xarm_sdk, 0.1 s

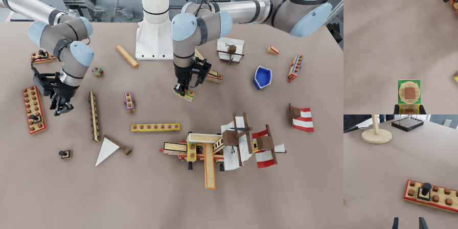R 480 -446 80, 39 -62 -68, -79 -61 11, 34. L 408 116 97, 11 12 -99, 85 -53 3, 31. Camera 803 7 704, -42 7 -91, 6 100 5
right.set_servo_cartesian([480.3, -446.4, 79.7, 171.1, -46.2, -45.8])
right.set_gripper_position(329)
left.set_servo_cartesian([408.2, 116.4, 96.9, 178.3, -9.1, 58.3])
left.set_gripper_position(302)

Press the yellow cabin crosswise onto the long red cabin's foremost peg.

right.set_servo_cartesian([503.8, -375.0, 86.3, 171.7, -33.7, -25.4])
right.set_gripper_position(332)
left.set_servo_cartesian([377.1, 173.3, 114.9, 178.4, -6.3, 82.7])
left.set_gripper_position(0)
